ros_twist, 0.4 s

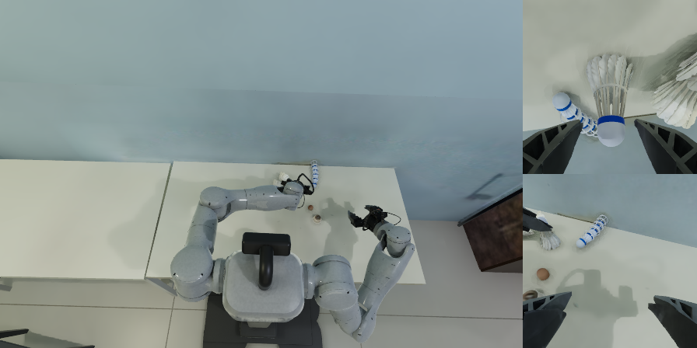R 362 -415 133, 76 28 -58, 36 -93 2, 79. L 520 -164 71, 65 -24 -72, 34 94 0, 50. Camera -156 17 1245, 52 1 -85, 5 -100 2

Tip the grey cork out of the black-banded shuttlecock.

right_twist: {linear: {x: 0.000, y: 0.000, z: 0.000}, angular: {x: 0.00, y: 0.00, z: 0.00}}
right_gripper: {position: 0.079}
left_twist: {linear: {x: -0.040, y: 0.014, z: 0.043}, angular: {x: 0.00, y: 0.00, z: 0.00}}
left_gripper: {position: 0.050}
